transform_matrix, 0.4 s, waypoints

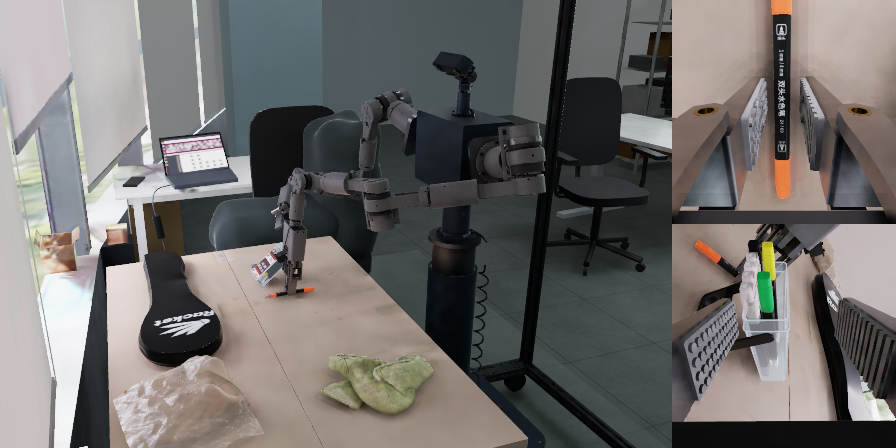R 442 -213 128, 41 85 -34, 64 0 77, 57. L 479 -38 21, 10 0 -99, 1 -100 0, 20. Camera 938 1614 847, -32 -88 -34, -94 34 0
right matrix: -0.653 0.639 0.408 0.442 0.530 0.000 0.848 -0.213 0.542 0.770 -0.338 0.128; gripper: 0.057
left matrix: 0.995 0.009 0.104 0.479 0.009 -1.000 0.002 -0.038 0.104 -0.001 -0.995 0.021; gripper: 0.020

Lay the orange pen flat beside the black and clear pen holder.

right gripper: 0.058
left matrix: 0.995 0.010 0.104 0.479 0.010 -1.000 0.002 -0.037 0.104 -0.001 -0.995 0.027; gripper: 0.032
